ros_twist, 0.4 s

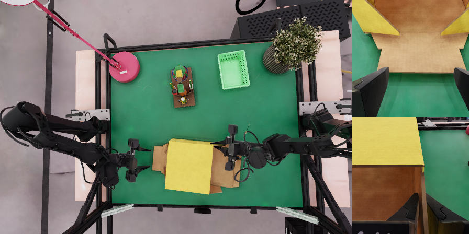R -83 -56 74, 11 93 -34, 99 -11 2, 2. L -146 230 47, -7 -78 -62, -99 11 -3, 65. Camera 0 1 854, 4 12 -99, -2 -99 -12

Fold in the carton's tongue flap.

right_twist: {linear: {x: 0.000, y: 0.000, z: 0.000}, angular: {x: 0.00, y: 0.00, z: 0.00}}
right_gripper: {position: 0.000}
left_twist: {linear: {x: 0.003, y: 0.016, z: -0.025}, angular: {x: 0.00, y: 0.00, z: -0.01}}
left_gripper: {position: 0.060}
